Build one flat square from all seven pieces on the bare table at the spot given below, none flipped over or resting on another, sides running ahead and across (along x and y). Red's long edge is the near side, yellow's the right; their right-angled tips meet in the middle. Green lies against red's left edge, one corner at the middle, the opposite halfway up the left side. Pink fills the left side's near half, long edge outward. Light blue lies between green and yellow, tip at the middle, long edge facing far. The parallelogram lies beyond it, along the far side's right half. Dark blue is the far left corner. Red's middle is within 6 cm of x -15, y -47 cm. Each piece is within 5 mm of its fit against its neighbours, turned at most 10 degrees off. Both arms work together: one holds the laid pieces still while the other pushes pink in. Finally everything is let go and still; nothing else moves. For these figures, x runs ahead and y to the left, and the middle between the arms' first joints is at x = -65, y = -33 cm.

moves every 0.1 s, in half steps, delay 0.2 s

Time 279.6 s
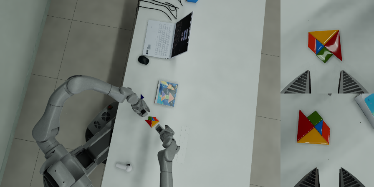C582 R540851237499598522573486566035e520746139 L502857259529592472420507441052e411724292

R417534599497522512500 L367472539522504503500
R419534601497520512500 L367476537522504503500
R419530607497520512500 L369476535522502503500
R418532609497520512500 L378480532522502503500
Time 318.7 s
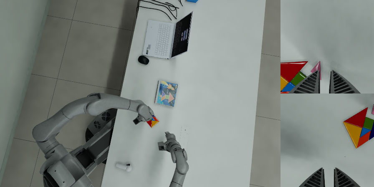C582 R546853222494596526474474593016e518750126 L505865256500600502441498581015e440731262

R432528527515410489500 L498502498
R432526531515410487500
R429520539519406485500
R427520543523398484500
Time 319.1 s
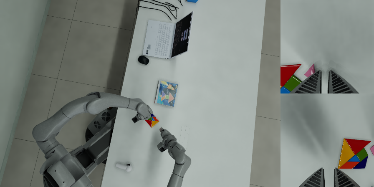C582 R538854230489594531422472557016e520754135 L503866257500600502443499582012e440732263

R425518549529392480500
R420518551534386478500
R417520544534390476500
R423516543532398478500e496524496
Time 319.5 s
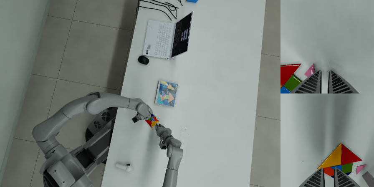C582 R529859239481591536402481495016e520757138 L503866257500600502443499582012e439732263

R442512532523430486500e496524500
R459518519517456491500
R475526508510472495500
R484534501506484498500
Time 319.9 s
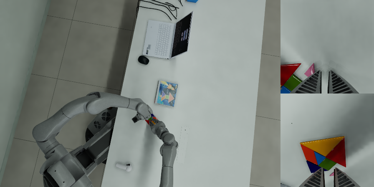C582 R518861246472587540418501442016e519760138 L503866258500600502443499582012e439732263

R492526495500494500500
R494516494
R498508494
R501508492
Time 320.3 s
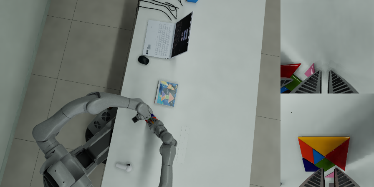C582 R516864247470586541423503437016e519762138 L503866258500600502443499582012e439732263

R501508492
R501508492
R500504494
hold
